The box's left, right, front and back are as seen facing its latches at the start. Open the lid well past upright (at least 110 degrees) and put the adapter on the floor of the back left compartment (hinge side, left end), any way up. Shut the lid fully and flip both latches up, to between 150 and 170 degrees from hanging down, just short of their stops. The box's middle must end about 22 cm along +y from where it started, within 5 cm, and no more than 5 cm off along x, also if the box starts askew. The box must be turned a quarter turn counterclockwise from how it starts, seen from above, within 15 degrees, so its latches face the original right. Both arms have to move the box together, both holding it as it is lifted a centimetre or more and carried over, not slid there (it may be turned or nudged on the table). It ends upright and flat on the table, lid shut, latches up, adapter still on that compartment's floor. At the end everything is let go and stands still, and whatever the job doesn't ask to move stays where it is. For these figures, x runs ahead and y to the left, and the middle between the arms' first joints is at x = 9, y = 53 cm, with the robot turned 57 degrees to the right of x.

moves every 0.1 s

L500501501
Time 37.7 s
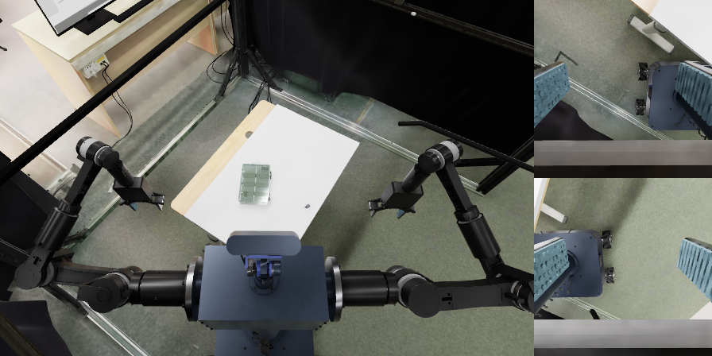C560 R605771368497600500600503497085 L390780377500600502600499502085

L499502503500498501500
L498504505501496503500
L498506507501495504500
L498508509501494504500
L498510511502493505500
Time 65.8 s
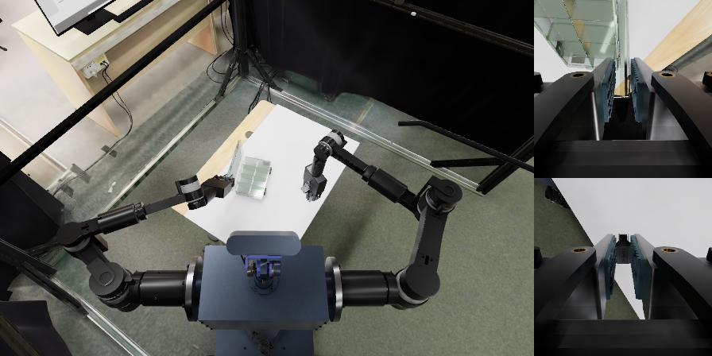C560 R547819409500600500450500587012 L460804427521569569403507523013

L491501507499506494500
L491501506499503496500
L492501506498502496500
L491501509498504495500
L491501508499503495500
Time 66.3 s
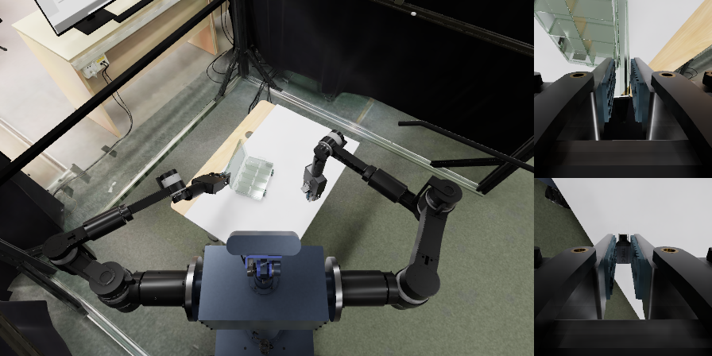C560 R547819409500600500450500587012 L456805430533569565406516531013

L490501509498504495500
L491501509498506494500
L493501506498503495500
L494502507498503495500
L493502510498506494500
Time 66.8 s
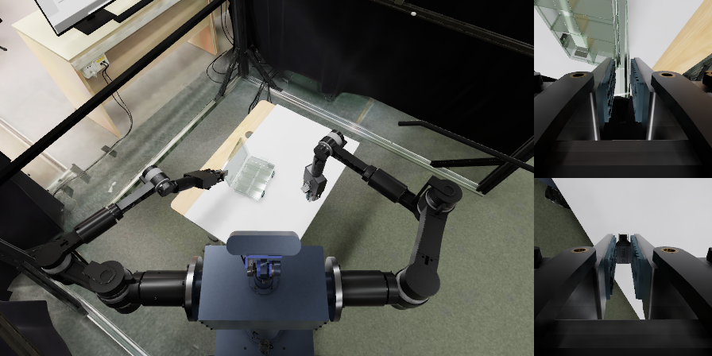C560 R547819409500600500450500587012 L453805434546567559412525540013

L494501507497503495500
L496501507497503495500
L496501508498506495500
L496501507497503495500
L497502506497502496500
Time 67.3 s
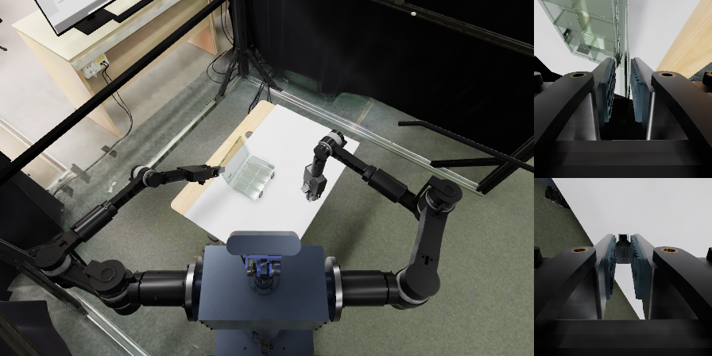C560 R547819409500600500450500587012 L450806438555565552418534545013

L497502507498504497500
L497502507498504496500
L498501505497502496500
L498501505497502497500
L498501505499503498500
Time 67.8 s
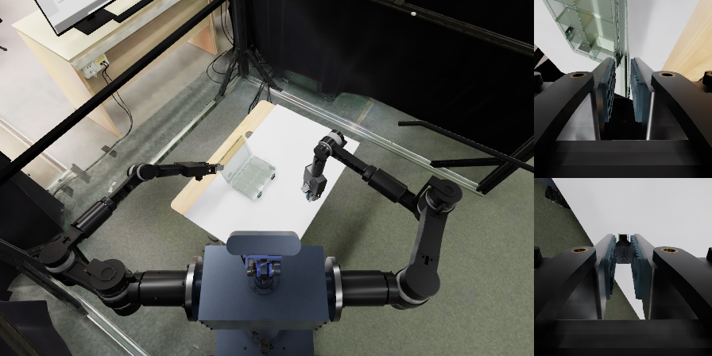C560 R547819409500600500450500587012 L449807442562564546423540549013

L498501504499502498500
L499501504498502498500
L499500504498502498500
L500500503499502498500
L499500503
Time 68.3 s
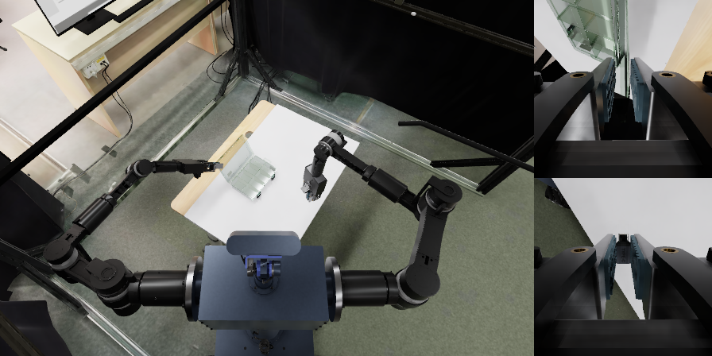C560 R547819409500600500450500587012 L448807444566563542426543551013

L499501502499501499500
L500501502
L500500503499501498500
L499500503
L499500502499501499500
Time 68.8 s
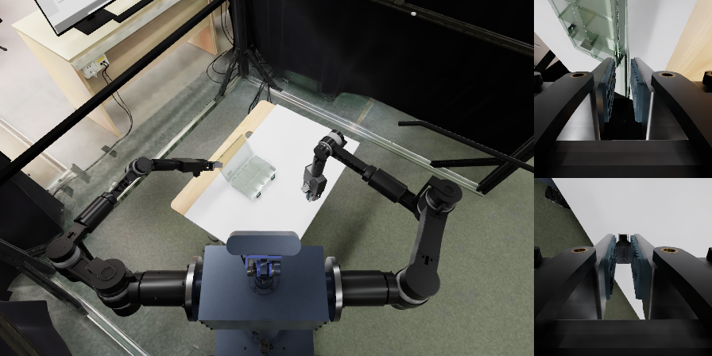C560 R547819409500600500450500587012 L447808445568562540428546552013

L500500502
L500500502499501499500
L500500502
L500500502499501499500
L500500502
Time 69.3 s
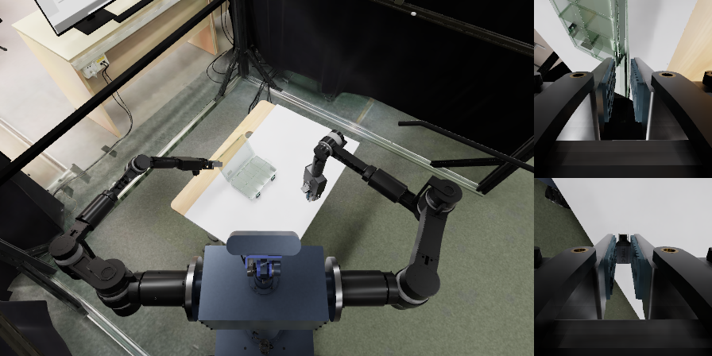C560 R547819409500600500450500587012 L447808446570561537430547553013

L499501502500501499500
L499501502500502499500
L500500502
hold
hold
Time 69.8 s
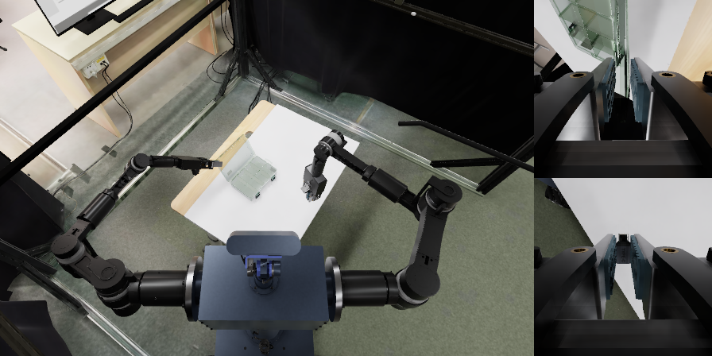C560 R547819409500600500450500587012 L447808447571561536431548554013

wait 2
R498500501
R493501505501503501500
R485503510502508503500
R477505513503511504500
R470507516504513504500
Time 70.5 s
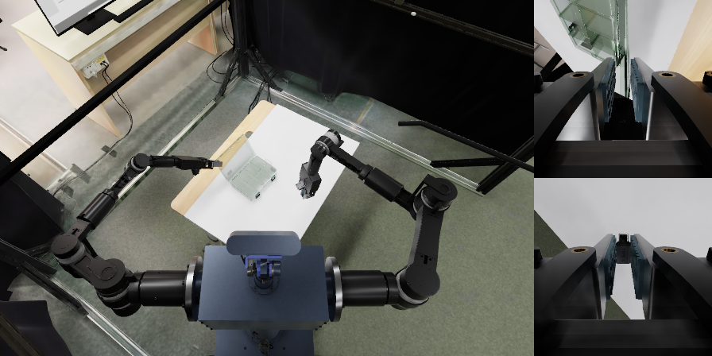C560 R539820414496600504463494593010 L447808447571561536431548554013

R463507519505515506500
R458507520505516507505
R454507520504518508505
R450506520504519510500
R448505519503520511500
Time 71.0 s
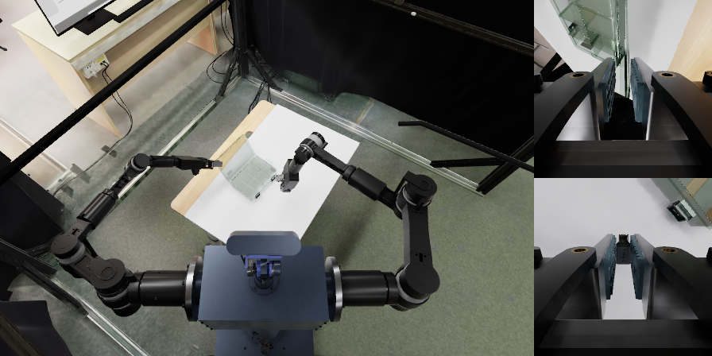C560 R515823425483597516500484599010 L447808447571561536431548554013

R447504518502520511500
R445502516502520512505
R445501513502520512505
R448500510501518512500
R451498508500516513500
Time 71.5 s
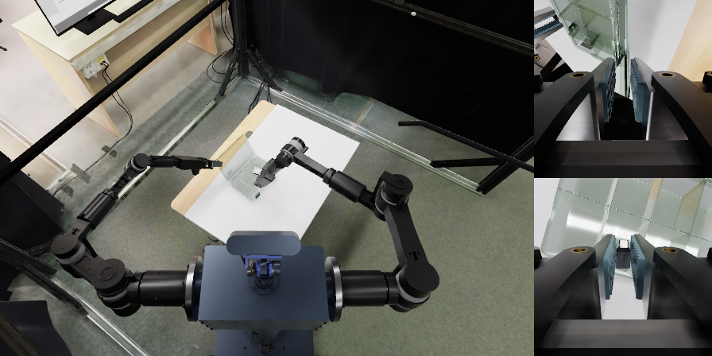C560 R486824433469591527542487590012 L447808447571561536431548554013

R455497507500515512500
R459497505499514511500
R465497502499511510500
R472497501499508508500
R480497501499506505500
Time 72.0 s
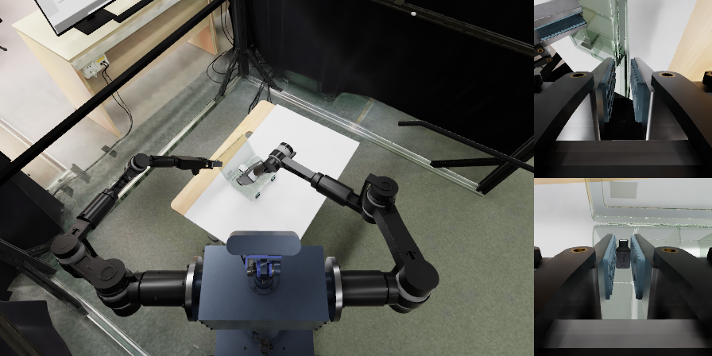C560 R468822435460585534562498578012 L447808447571561536431548554013

R488498500499504503500
R495500500
hold
hold
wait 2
R500503499
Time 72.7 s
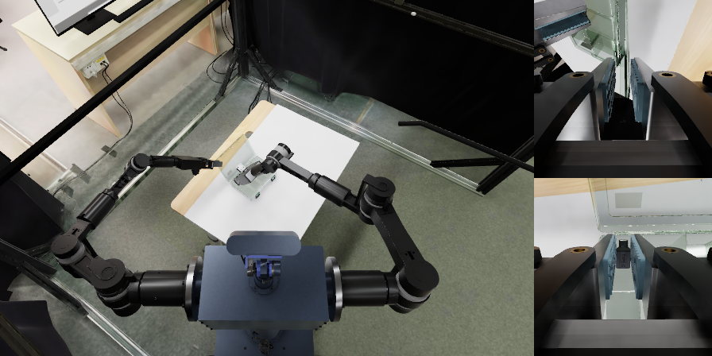C560 R466822435459585534564500577012 L447808447571561536431548554013

R500506499
R499510499
R499512499
R500513499
R500513500
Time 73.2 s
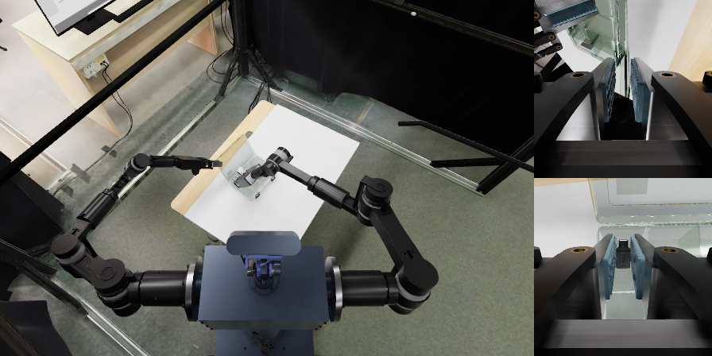C560 R466827435459585534564500577012 L447808447571561536431548554013

R500513500
R500513499
R500511499
R499510500
R499508500
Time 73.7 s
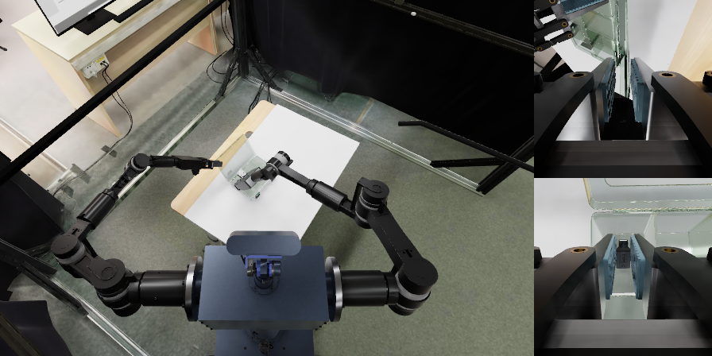C560 R466833435459585534564500577012 L447808447571561536431548554013

R500506499
R500504500
R500504500
R500502500500500500514
R500501500500500500510
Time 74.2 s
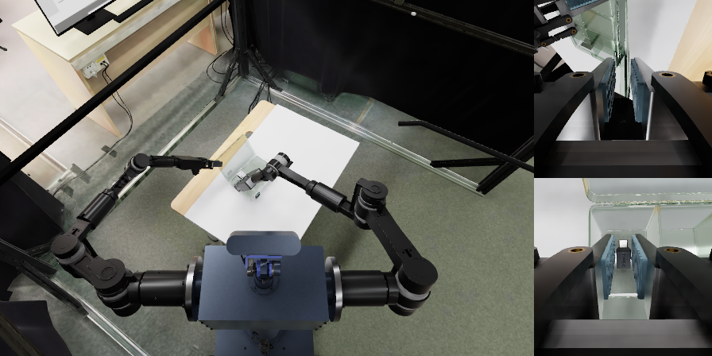C560 R466835435459585534564500577017 L447808447571561536431548554013

R500500500500500500507
hold
hold
hold
R500496500
R501493500
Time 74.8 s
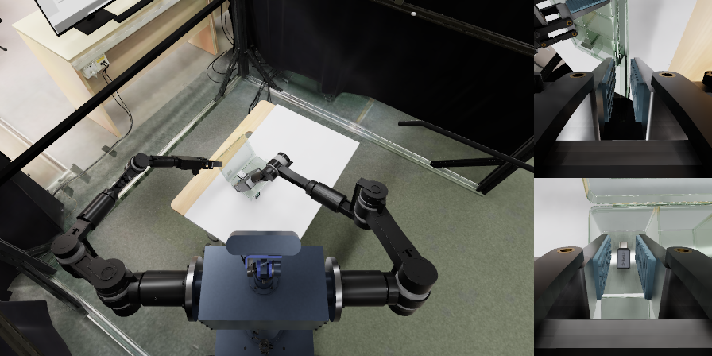C560 R465834435459585534564500577021 L447808446571561536431548554013

R501490500
R500488500
R500487501
R500487501
R501488499
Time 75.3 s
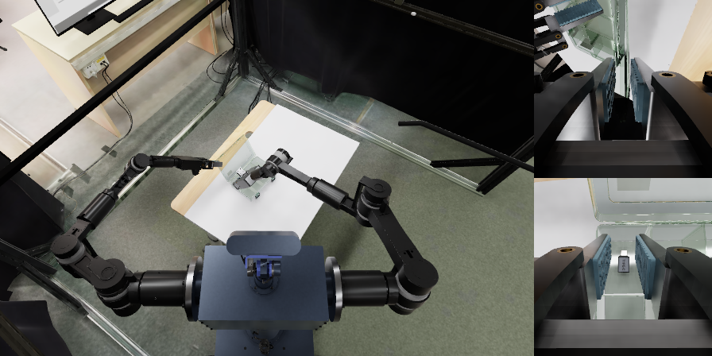C560 R465828435459585534564500577021 L447808446571561536431548554013

R502488499
R504488498
R505489497
R505489497
R505489497
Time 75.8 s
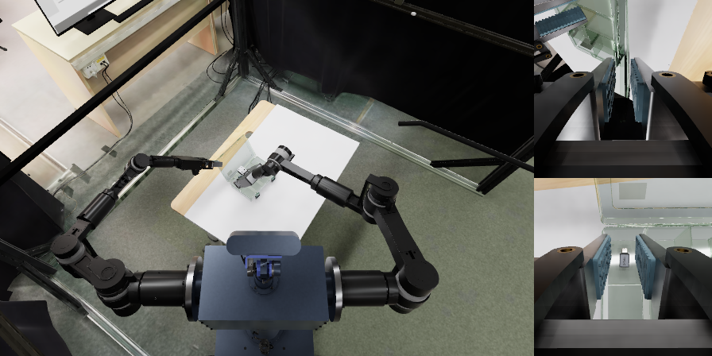C560 R467822433459585534564500577021 L447808446571561536431548554013

R504491498501500500529
R504493499501500500529
R503497500500500500521
R501499500500500500505
hold
